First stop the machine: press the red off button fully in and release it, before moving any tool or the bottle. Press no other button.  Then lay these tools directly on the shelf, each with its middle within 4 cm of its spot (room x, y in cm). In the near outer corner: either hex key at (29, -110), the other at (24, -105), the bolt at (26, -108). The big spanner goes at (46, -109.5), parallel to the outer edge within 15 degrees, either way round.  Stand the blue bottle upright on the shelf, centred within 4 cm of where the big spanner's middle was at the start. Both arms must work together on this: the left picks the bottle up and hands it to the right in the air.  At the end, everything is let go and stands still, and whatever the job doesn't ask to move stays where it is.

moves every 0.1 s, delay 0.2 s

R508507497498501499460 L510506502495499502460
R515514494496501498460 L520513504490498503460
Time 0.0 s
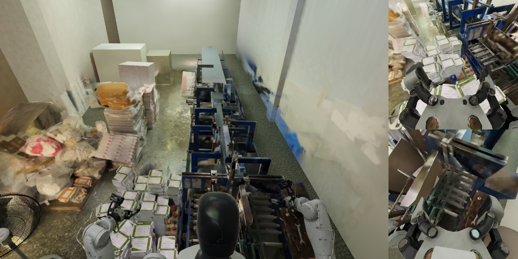C533 R629760459468557576593502537121e646766345 L408753442539528588591501459121e407795342

R521520492495502498460 L530517504488498505460e483480483
R523522491494502498460 L532519504487498505460e477473480
R524522490494502499460e500498491 L532523504485498506460
R524522491494503499460e501495490 L532523505485498506460
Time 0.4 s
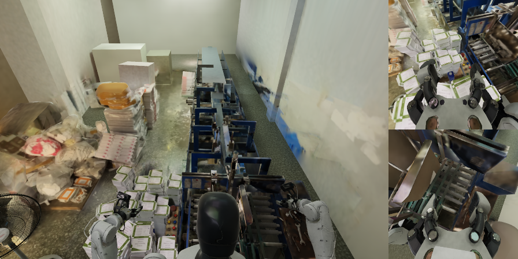C533 R636767456472563573593501536064e646768344 L417759444534542584593498463064e402789340

R524523490494503498476 L533521504485498506460e473460502
R524523490494502497489 L532520504486498505466e471451504
R524522490494502498500 L531522504485498506482
R524522490494503498500e502493493 L531523503485498506500
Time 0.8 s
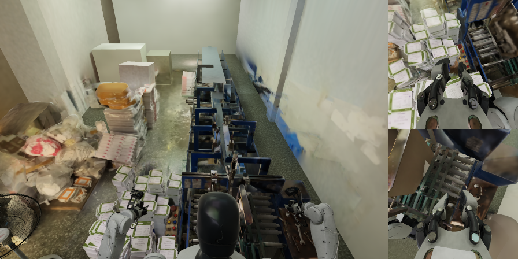C533 R645776452476569568594501533025e646767341 L429766446527560575595497469002e393775341

R524522490494503498500e502491492 L532521504486498506500
R524523490493502497500 L531521504486498505500
R525524490494502498500 L528522504485498506500
R524523490494502498500 L525524504485497507500
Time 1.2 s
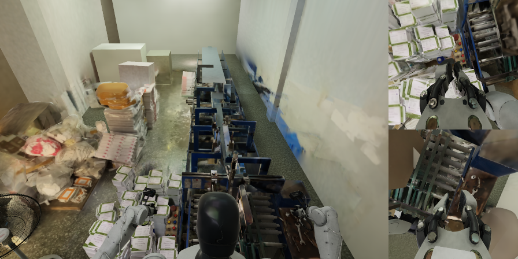C533 R655784448480575563595500530024e646766339 L442774448521576562596496473000e386751350

R524524490494503498500 L521526504485497508500
R524523490493503498500e502489497 L519529503484497508500
R523522490493502498500e503487498 L517531502484497507500e529455547
R523522489494502497500 L517531502485497506500e530472547
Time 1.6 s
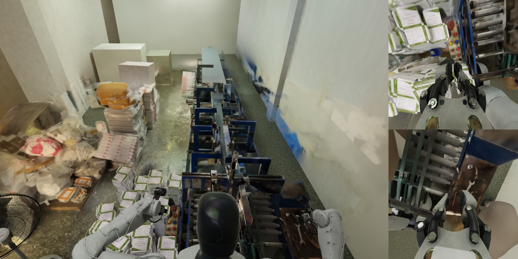C533 R664793445484580557596500527024e646765339 L453784449512589545598498478000e390722366

R524523489494502497500 L516533502488498504500
R523523490494502498500 L515533502492499503500
R524523490493502498500 L511535500493499502500
R524523489493502498500 L509536499493499501500
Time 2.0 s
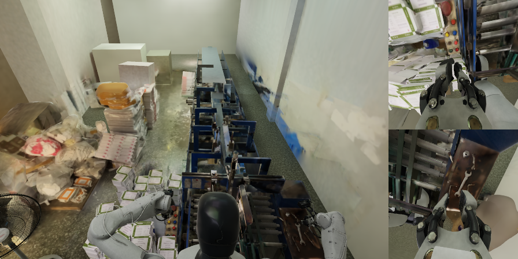C533 R674802441489585551597498525024e647761339 L459796450506595530598500482000e399712381

R524523489494503497500 L506537499494499501500
R524523489494503497500 L505537498494499501500
R523524490493502498500e503480510 L502537497493499501500
R523525491493502498500 L501537497494499501500
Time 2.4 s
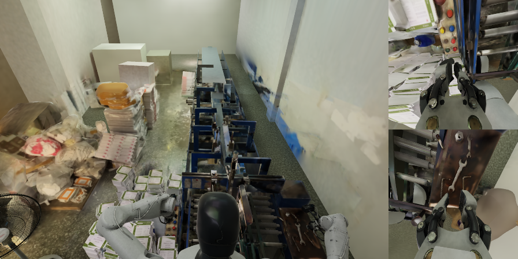C533 R683811437493589544598497522024e648756342 L462810450504597522599500483000e405714391

R520529493493502497500 L500537497494499502500
R517531494493502497500 L500537496494499502500
R510520495494501498500 L500523498496500501500
R507519496496501499500 L500520497497500500500
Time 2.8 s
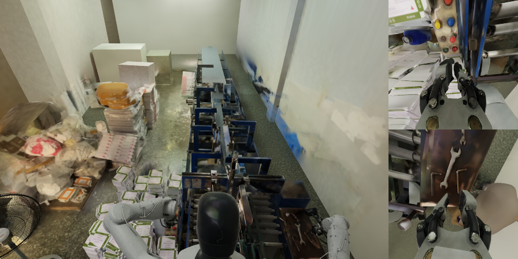C533 R691821436497592538598495519024e649748348 L462825449502599514599500485000e409719398

R505519501 L500521499497499500500
R506521499 L500522497496499501500
R504515499 L500514499
R502512499 L501511499498500500500
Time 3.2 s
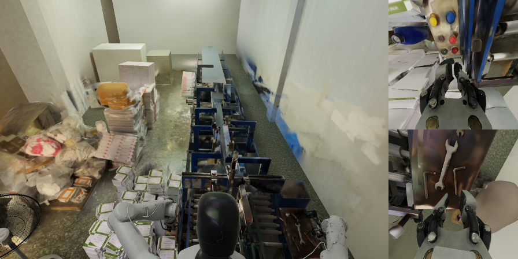C533 R693827436497593536598495519024e648744354 L462833448501600510599500486000e411723402

R501510501 L501511499
R501510501 L501511499498500500500
R501509501 L501509499
R500507500 L501507500
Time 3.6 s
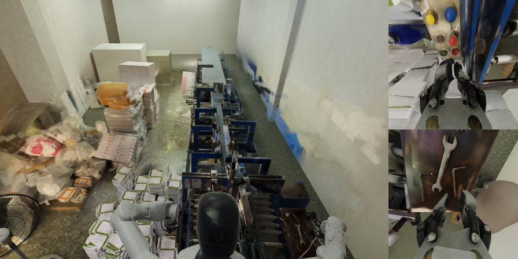C533 R693831437498593535598495519024e647743358 L462837448501600507599500486000e413725404

R500506500 L501506500499500500500
R500505501 L501506500
R501505501 L501506499
R501505502 L501505499499500500500
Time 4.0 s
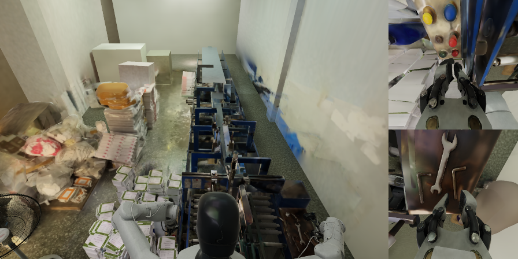C533 R693834437498594535598495519024e647743360 L462839448501600506599500486000e414727405

R500503501 L501503499
hold
hold
hold
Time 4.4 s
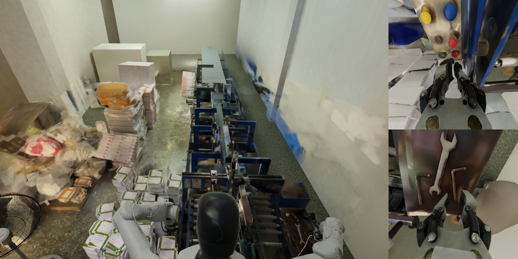C533 R693835438498594535598495519024e646744362 L462841448501600505599500486000e415728406

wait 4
L502509501
L503517501
L502519499
L502516499
L501510499
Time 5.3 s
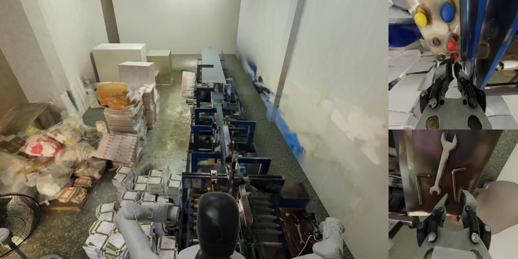C533 R694835438498594535598495519024e646744362 L463845448501600505599500486000e416730407

L501508499e508499505
L500507500e509497505
L497507501
L497505501
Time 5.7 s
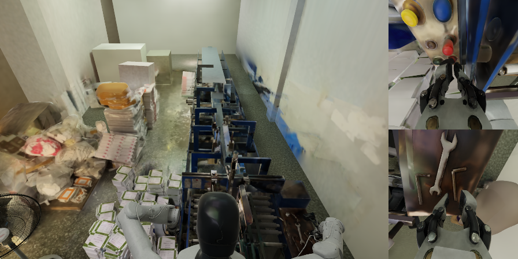C533 R694835438498594535598495519024e646744362 L464849448502600505599499486000e418732409

L498506500
L499506500
L499506500e508498504
L499505500e508497504
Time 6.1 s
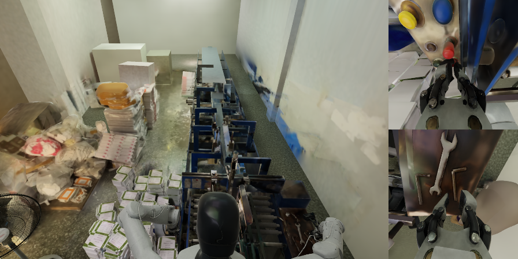C533 R694835438498594535598495519024e646744362 L464851448501600505599499486000e420732410

L497503500
L496502500
L496502500
L496502500
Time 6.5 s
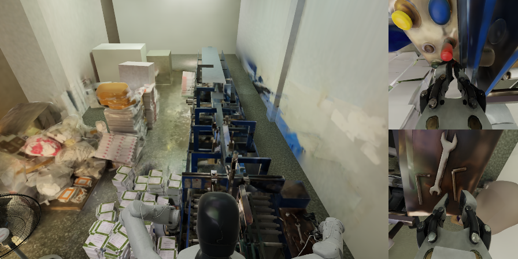C533 R694835438498594535598495519024e646745364 L464852448502600505599499486000e421730410

L497502500
L497502500
L496502500
L496502500
L496502500
L496502500
L496502500
L497502500
L497502500
R500515504500494500500 L496489500
R499529507500488500500 L496477500
R500527501498492499500 L497480501
R502520498498498499500 L496479501
R501515503 L494473499
R499513504 L493467502
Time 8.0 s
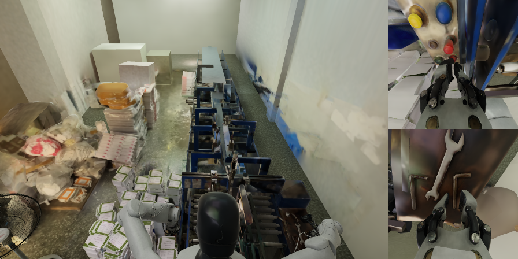C533 R693843440494593535596495528024e643748371 L464845448501600505599499486000e419726408

R499510501 L493470502
R500506501 L495481501
R499503501500499500475 L497492501
R499502501500499500475 L497499499
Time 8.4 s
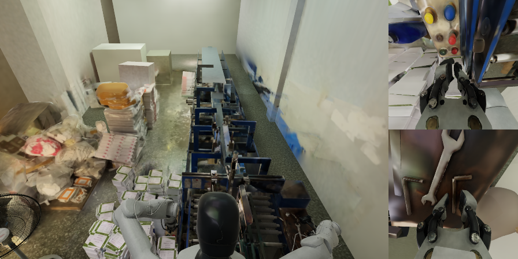C533 R693847441494593535596495529024e642751374 L462833449502600505599499486000e417720405

R499501500499500500486e498498505 L497500499
R499501500499500500494e498497505 L498500499
R499496500499499499494 L498500500
R499490500500500500494 L498500500
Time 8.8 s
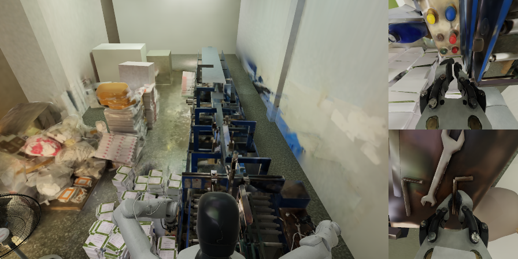C533 R693847441494594535596495529006e642751375 L462833448501600505599499486000e416719404

R500486501 L498500500
R501487501
R501490501
R501492500
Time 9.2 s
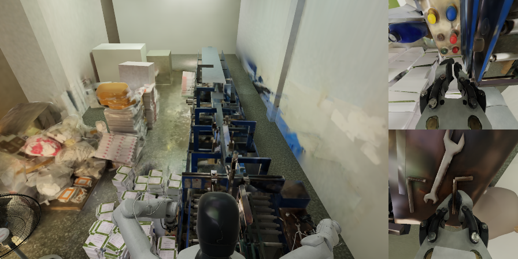C533 R693843441494594535596495529006e642748373 L461833448501600505599500486000e416719404

R501493499
R500494499
R500494500
R501494500
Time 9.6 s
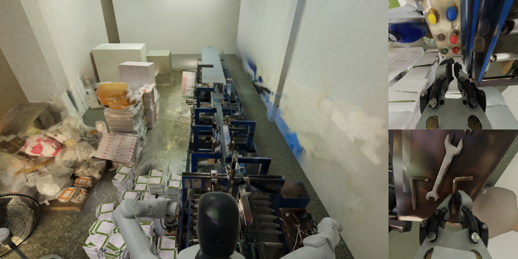C533 R693840441494594535596495529006e643746372 L461833448501600505599500486000e416719404

R501495500
R501497499
hold
hold
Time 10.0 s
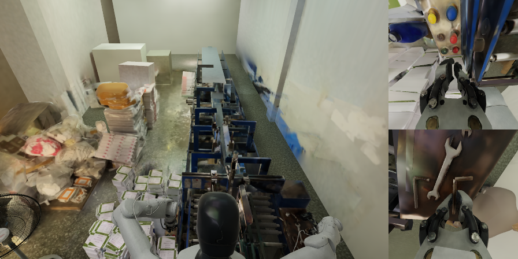C533 R693838442494593535596495529006e643745371 L461833448501600505599500486000e416719404

hold
hold
hold
hold
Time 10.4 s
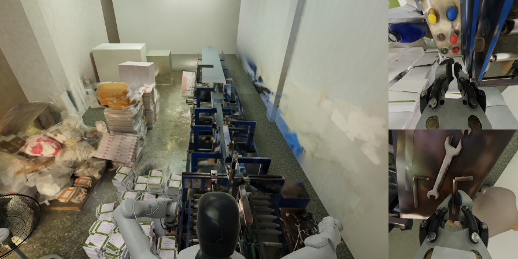C533 R693838441494594535596495529006e643745371 L461833448501600505599500486000e416719404

hold
R503500491500506500494
R507501482500513500494
R508502474500517501494
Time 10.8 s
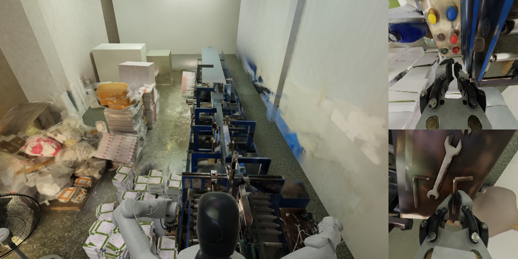C533 R694838440496594535596494526006e644745368 L461833448501600505599500486000e416719404

R507501476501517501494
R503499486501511501494
R501503491501508501494
R503507491501508500494
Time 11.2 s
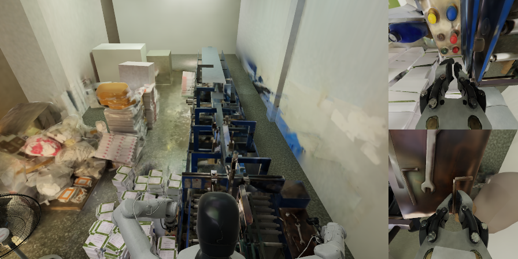C533 R698839430503594534600495504006e647744358 L461833448501600505599500486000e416719404

R503511486500508500494
R501507491500505501494
R500506497
R500508499
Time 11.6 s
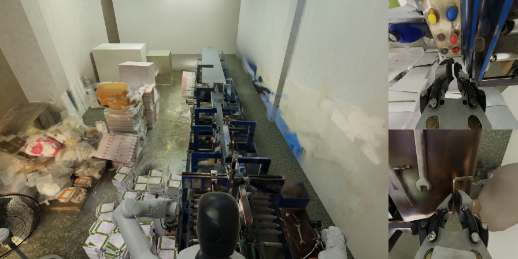C533 R699842427507594535600495495006e648746353 L461833448501600505599500486000e416719404

R501509497
R501508497
R501508498
R501508498
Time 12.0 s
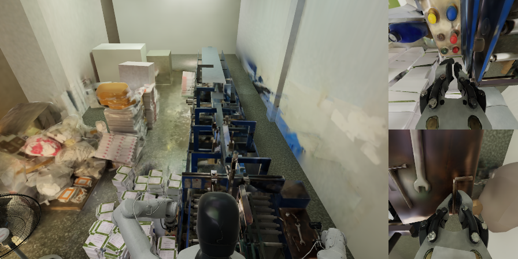C533 R699845427506594535600495494006e648746355 L461833448501600505599500486000e416719404

R500506498
R500503499
hold
hold
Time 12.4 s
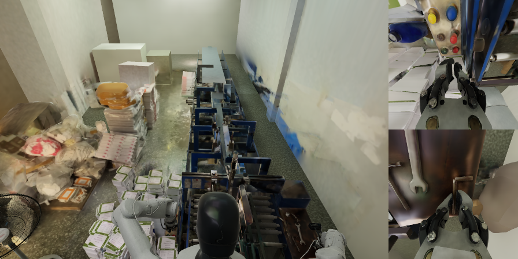C533 R699847426506594534600495494006e648746356 L461833448501600505599500486000e416719404

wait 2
R501499500500500500518 L498500502503494501540
R501499500500500500518 L496500504505488502540
R499488498500500500514 L497499503507485502540
R498477496 L497499504508484502523
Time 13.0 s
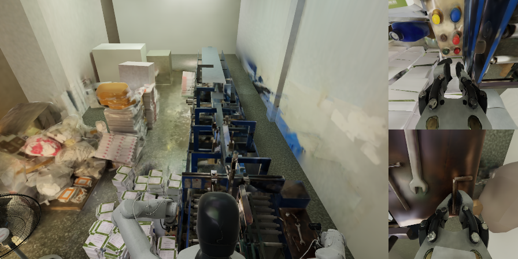C533 R699846427506594535600495494020e648747354 L460833449498600509600502495029e415720403

R490474508505502499507 L497500503508484501510
R483476519509503499507 L497500503507483501500
R472484531513503500505 L497501502507483502500e499506501
R474490532513503498500 L498501503508484502500e502504503
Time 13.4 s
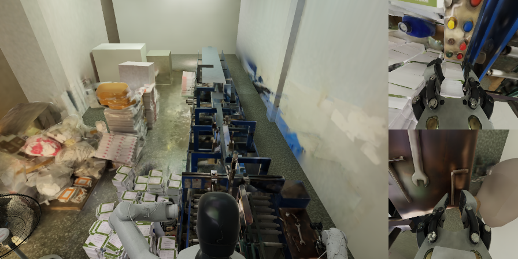C533 R697839426510593535599492492028e648754344 L457833451491598520598505520051e412723402

R482498517507501499500 L498500502505492502500
R485501512505501499500 L499500501503493501500
R487501513506502498500 L498500503505490501500
R483502514506501499500 L499501502505490501500e507497505
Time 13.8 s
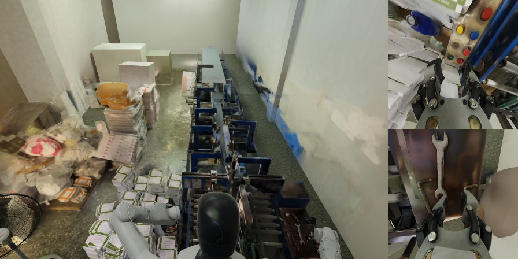C533 R690836435514587546599491487029e647763337 L456833452485595525593505537051e412725403

R489501508503501499500 L500501501503494501500e510490505
R491501506502500499500 L498499502503496501500
R492501506502500499500 L498499502503495501500
R492502506502501499500 L499500501502495501500e512489505
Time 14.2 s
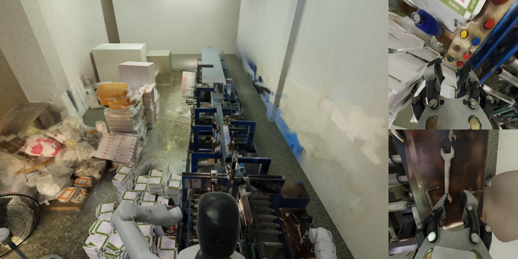C533 R685836439516584552598490485029e646765336 L455833453480594529588504548051e414724404

R493502505 L501501501502496500500e516485506
R494502504502500500500 L498499504502497501500
R495501504e498507498 L497499502502497501500
R496500504502500500500 L499499502502497501500e515488504
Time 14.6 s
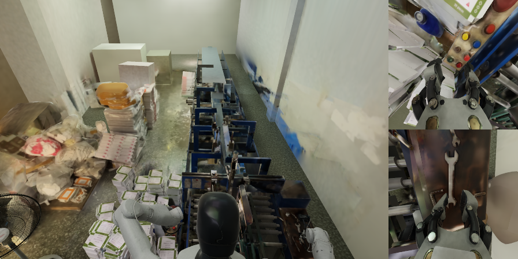C533 R683837442518583554598490484029e646766335 L454833453478593529584503554051e418721406

R495500505 L500500501501498501500e519484505
R496500504501501499500 L498499502502499502500
R497501502 L499500502
R498500501 Le505496501
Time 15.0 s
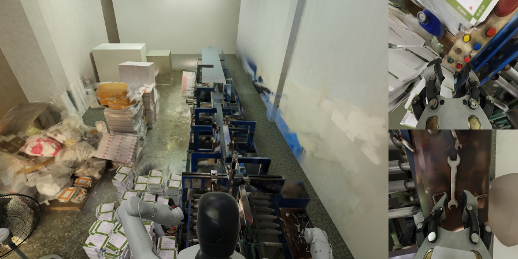C533 R681837443519581555598490482029e645768335 L454833454476592531582503557051e421718407

Le505496501
hold
hold
hold
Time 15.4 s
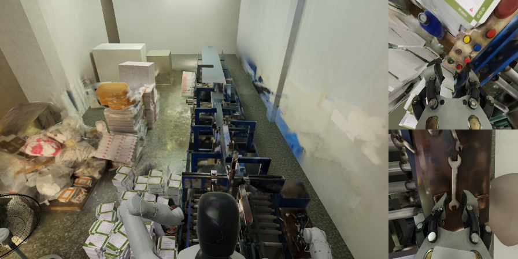C533 R681837443519581555598489482029e646767336 L454833454475592531582503557051e423717407

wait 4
R502511507500499500500
R505521515
R507521512
R507513510
R503508510
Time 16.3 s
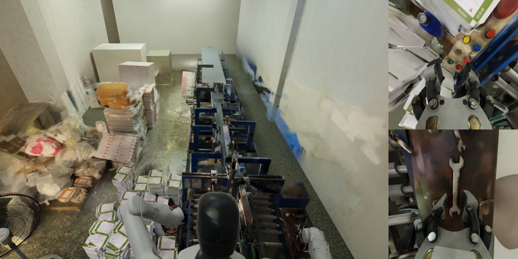C533 R682843447518582555598489483029e646767340 L454833454475592531582503557051e423717407

R501507507
R501503504501500501471
R501502501501500501470
R501502499500500500482
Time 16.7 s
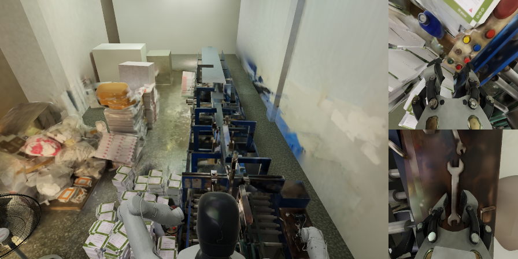C533 R683846450518581556598489483018e645770344 L454833454475592531582503557051e423717407

R500502499500500500486
R500496499500500500486
R500490499500500500486
R500477500
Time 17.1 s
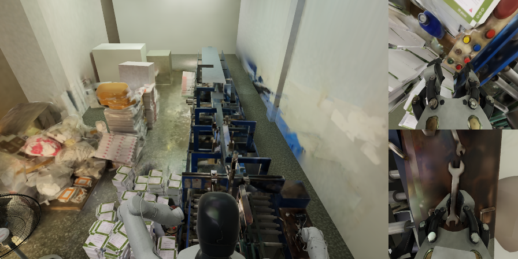C533 R683846450518581556598490483014e645769344 L454833454475592531582503557051e423717407

R501466501
R502476501
R502492500
hold
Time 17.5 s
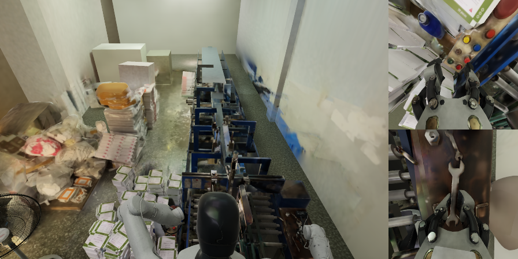C533 R683836450518581556598490483014e647764343 L454833454475592531582503557051e423717407

hold
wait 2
R509499507500500499490 L497500501503492501500
R518499514499500498490 L494500503506485502500
R525497522500500498490 L487503507508485504500
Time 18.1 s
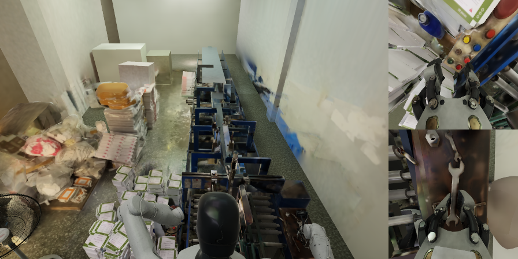C533 R684837450518581555598489484014e646765345 L453833454473591531579502561051e424717408

R526494527502500498490 L480505510509486506500e515504509
R527495527502500498490 L473509509508485508500e515508510
R526496525501500498490 L469510509508486509500
R515496517 L481508504504491505500
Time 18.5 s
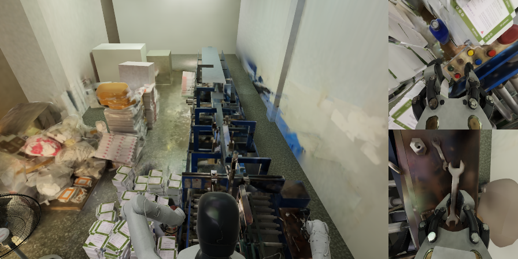C533 R695838457521581554598484486014e643773355 L446834457459584535563499577051e428719410

R510501513 L484508501503493504500
R511509510 L483508504505492505500
R510512510501500499490 L482509502504491505500
R506505508 L488507501503494503500
